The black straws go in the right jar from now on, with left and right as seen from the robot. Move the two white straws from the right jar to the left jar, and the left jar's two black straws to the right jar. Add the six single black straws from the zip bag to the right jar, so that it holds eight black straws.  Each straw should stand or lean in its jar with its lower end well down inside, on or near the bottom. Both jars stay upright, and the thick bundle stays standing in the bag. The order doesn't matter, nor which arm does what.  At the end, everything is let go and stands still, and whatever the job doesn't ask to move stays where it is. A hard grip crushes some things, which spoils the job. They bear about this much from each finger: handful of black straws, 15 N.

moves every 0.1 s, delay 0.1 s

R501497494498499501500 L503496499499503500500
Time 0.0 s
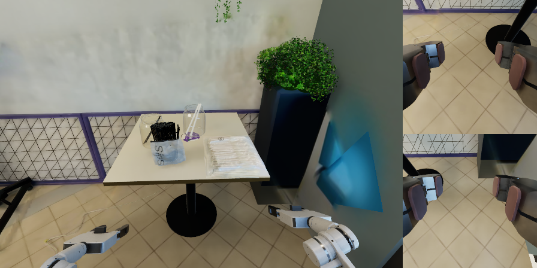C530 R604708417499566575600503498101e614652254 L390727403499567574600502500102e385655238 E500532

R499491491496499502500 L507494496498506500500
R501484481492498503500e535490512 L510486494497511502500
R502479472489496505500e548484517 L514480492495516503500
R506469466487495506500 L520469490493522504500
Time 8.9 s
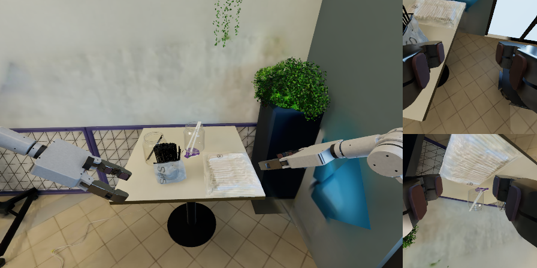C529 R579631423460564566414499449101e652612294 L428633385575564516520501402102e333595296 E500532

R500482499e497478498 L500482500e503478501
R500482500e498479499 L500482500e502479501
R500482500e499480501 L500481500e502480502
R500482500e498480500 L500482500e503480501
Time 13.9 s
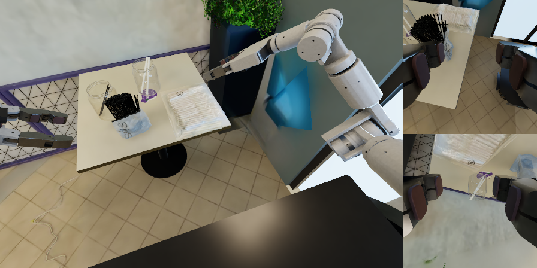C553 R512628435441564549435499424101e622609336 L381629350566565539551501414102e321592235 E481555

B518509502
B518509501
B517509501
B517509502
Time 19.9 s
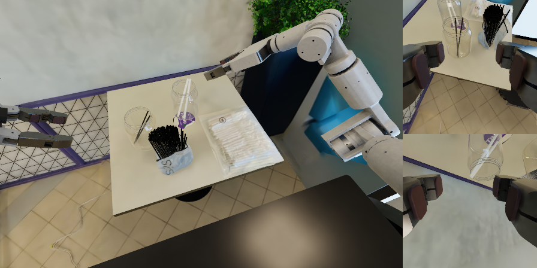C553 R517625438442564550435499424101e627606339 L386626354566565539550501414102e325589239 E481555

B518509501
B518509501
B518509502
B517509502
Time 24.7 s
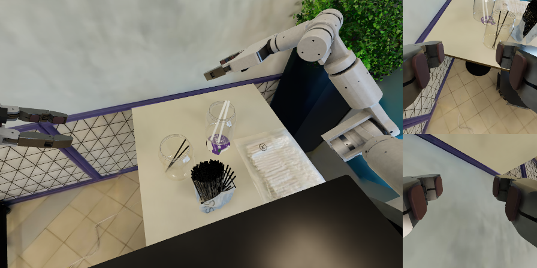C553 R515625435441564549435499424101e625606337 L384627350565565539551501414102e324589234 E481555

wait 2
R500500498500503500500
R501501497500505500500
R502503492501510500500
R504506489502516500500
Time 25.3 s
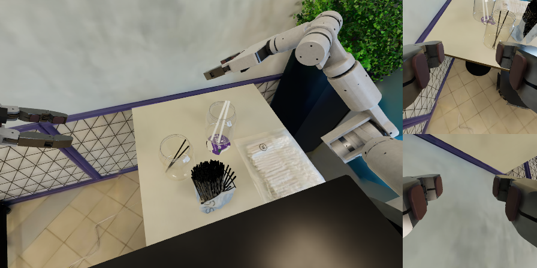C553 R516625435445564554430500428101e624608336 L384627349565565539551501414102e324589234 E481555

R504510482503521500500
R504511480504525500500e457529486
R502511477504527500495e440529486
R501512475503528500495
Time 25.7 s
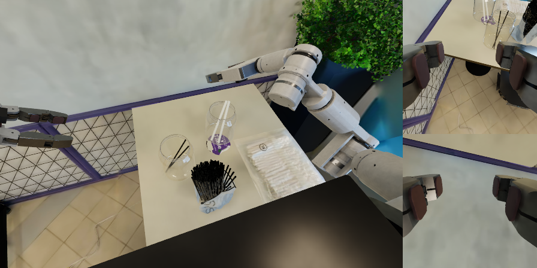C553 R520628429468561573410503457096e612617331 L384627350565565539551501414102e324589234 E481555

R501511475504529500500
R501511476504530501500
R501511476504530501500e425503479
R502510477504529500500e428496479
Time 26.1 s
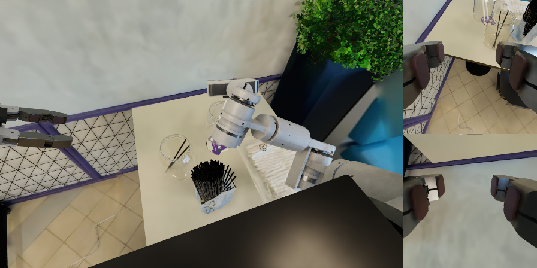C553 R523633421499557582400503497096e587623327 L384627350565565539551501414102e324589234 E481555

R503512480503527500494
R504513485503525500493
R506514492503520500496
R507516497502515499494e477485499
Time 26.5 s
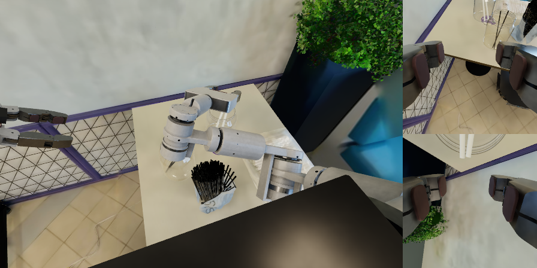C553 R527640413535552578409501541084e560619319 L384627349565565539551501414102e324589234 E481555

R507516503501509499496e492489506
R506512507501504500494
R505509506500501500507
R504507504
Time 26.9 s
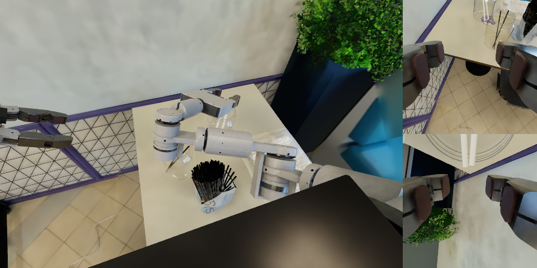C553 R529645414544550574414500551078e556616319 L384627349565565539551501414102e324589234 E481555

R501503502e503496506
Re502496506
R501498501
hold
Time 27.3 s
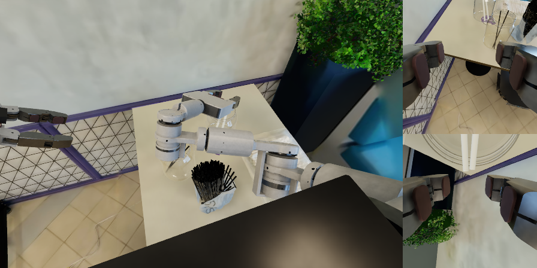C553 R530647415545551574414501551076e557616320 L384627349565565539551501414102e324589234 E481555

hold
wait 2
R500500501
R501501502
R502503503
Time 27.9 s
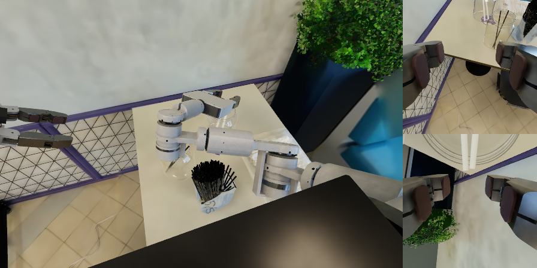C553 R530647415545551574414501551076e557616320 L384627349565565539551501414102e324589234 E481555

R503504505
R504506506e509496509
R505508507e511496511
R505506509
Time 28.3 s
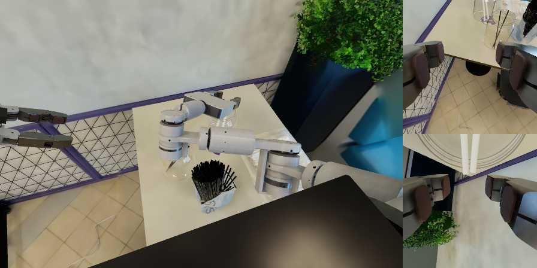C553 R531650417545551573414501552076e559616322 L384627349565565539551501414102e324589234 E481555

R505507508501499500500
R504507506
R504506505
R502504504e505496507
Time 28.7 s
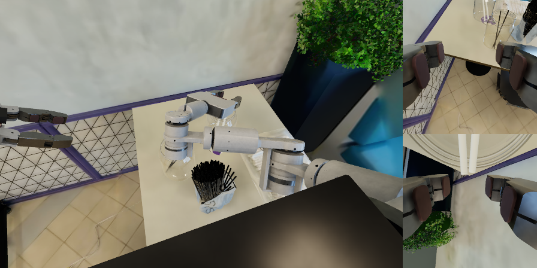C553 R533652420544550575414500551076e562616324 L384627349565565539551501414102e324589234 E481555

R502502503e505495507
R502499502
hold
hold
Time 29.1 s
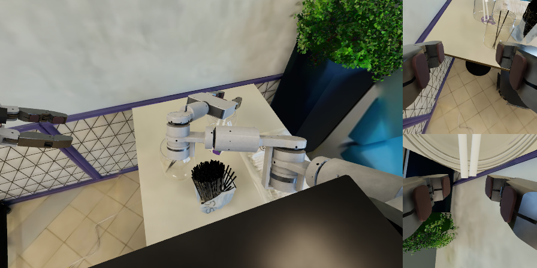C553 R533654421544550574414500551076e563615325 L384627349565565539551501414102e324589234 E481555

hold
R499499500497500502491
R498499499494499504491
R499499499495499503492
R500501500497500501489
R500502500499500501490
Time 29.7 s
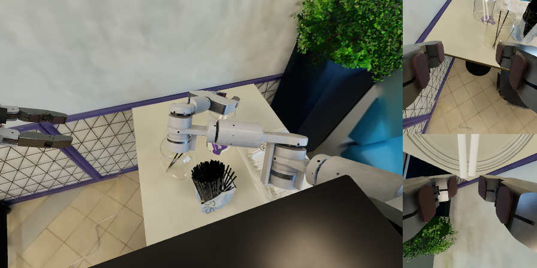C553 R533654420541556572413500550053e564614327 L384627349565565539551501414102e324589234 E481555

R500502500500500500485
R500503500e502496504
R500503500500500500493e502496505
R500500501500500500480
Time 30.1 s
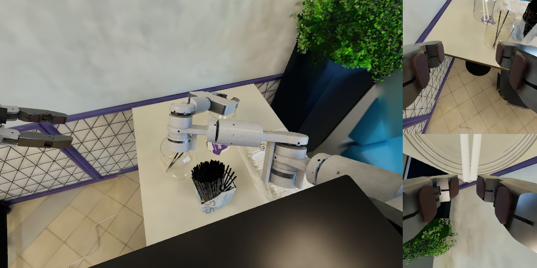C553 R533655420541557571413501550038e564614327 L384627349565565539551501414102e324589234 E481555

R500499500500500500487
R500499500500500500505
hold
hold
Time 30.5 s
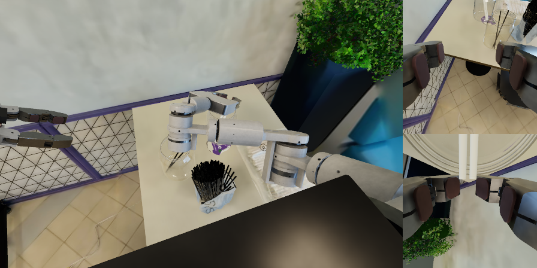C553 R533655420541557571413500550023e565613328 L384627349565565539551501414102e324589234 E481555

hold
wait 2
R500498500
R500496501
R501492501502501499500
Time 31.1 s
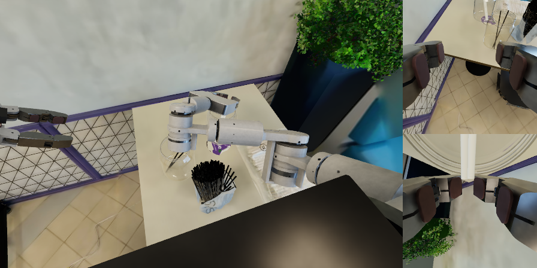C553 R533655420541557571413500550023e564613328 L384627349565565539551501414102e324589234 E481555

R502489500505502497500
R501487498509504494500
R501486497511505492500
R500488496512505492500
